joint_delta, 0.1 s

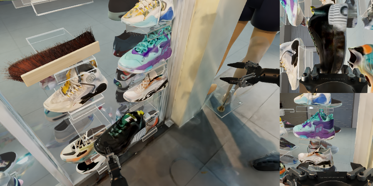R joints -97 62 71 134 40 -34 -24, 418 -324 748, 92 28 -28, 29 -96 -1, 103. L joints 61 -37 14 -110 45 30 -19, 508 171 605, 97 -25 -6, -5 5 -100, 51. Camera 212 261 1159, 55 -45 -71, -63 -78 0

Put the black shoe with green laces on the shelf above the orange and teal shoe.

L537530452469493497505460
